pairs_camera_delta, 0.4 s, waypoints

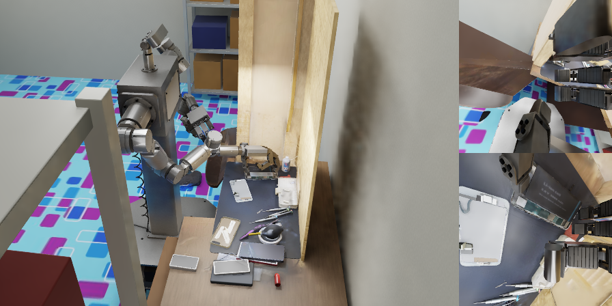R 141 77 2088, 4 88 48, -98 -5 18, 104, tips -59 -37 150, -98 -163 147, -64 -168 144, -6 -90 64. L -126 -71 2193, 22 83 52, 64 28 -72, 21, tips -57 92 118, -57 116 114, -34 141 123, -11 105 31. Camera 1291, 0 -83 -56

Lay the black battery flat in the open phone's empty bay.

R: position x=+2 y=-2 z=+3 rotation rx=-0.1 ry=+0.1 rz=-0.2 grip=-3 thumb thumb_x=+0 thumb_y=+1 thumb_z=+0 index index_x=+0 index_y=+0 index_z=+0 middle middle_x=+0 middle_y=+0 middle_z=+0 ring ring_x=+0 ring_y=+0 ring_z=+0 | L: position x=+0 y=+0 z=+0 rotation rx=-0.1 ry=+0.3 rz=-0.4 grip=+1 thumb thumb_x=+0 thumb_y=+0 thumb_z=-1 index index_x=+0 index_y=-1 index_z=-1 middle middle_x=+0 middle_y=-1 middle_z=+0 ring ring_x=+0 ring_y=+0 ring_z=-1
